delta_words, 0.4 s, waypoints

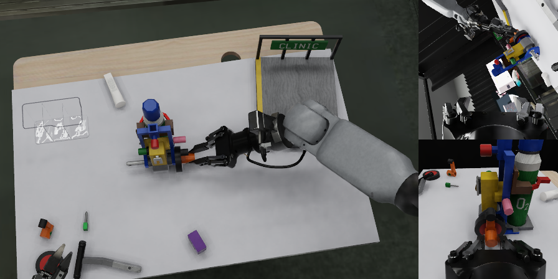R -45 1239 416, -83 55 -7, -8 0 100, 21. L -275 1099 179, 47 -13 87, -41 85 34, 76. Camera 1270, 0 94 35, 100 0 0

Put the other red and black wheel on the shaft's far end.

R close 21 L left 23 down 14 near 16 tipnear 3 cw 3 tipleft 25 open 1
